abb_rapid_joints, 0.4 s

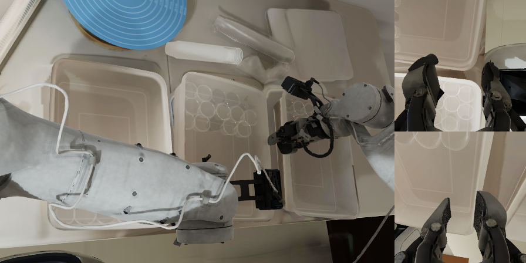R joints -23 -9 16 -87 7 11 74, 350 -468 116, -1 16 -99, -12 -98 -16, 30. L joints 6 -94 12 -99 22 15 -46, 223 -240 166, 8 -60 -80, -99 2 -11, 51. Camera 165 199 851, 24 -51 -83, -15 -86 49
T_ROB_R: MoveAbsJ [-23.4,-8.7,16.3,-86.7,7.1,11.0,74.3], vmax, fine, tool0;
T_ROB_R: g_MoveTo 29.7;
T_ROB_L: MoveAbsJ [6.4,-94.4,11.8,-98.6,22.1,14.7,-46.0], vmax, fine, tool0;
T_ROB_L: g_MoveTo 51.3;

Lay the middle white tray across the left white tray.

T_ROB_R: MoveAbsJ [-25.0,-7.8,15.3,-83.1,7.8,7.1,72.7], vmax, fine, tool0;
T_ROB_R: g_MoveTo 30.0;
T_ROB_L: MoveAbsJ [15.9,-96.6,17.4,-88.7,30.4,5.4,-31.1], vmax, fine, tool0;
T_ROB_L: g_MoveTo 50.1;
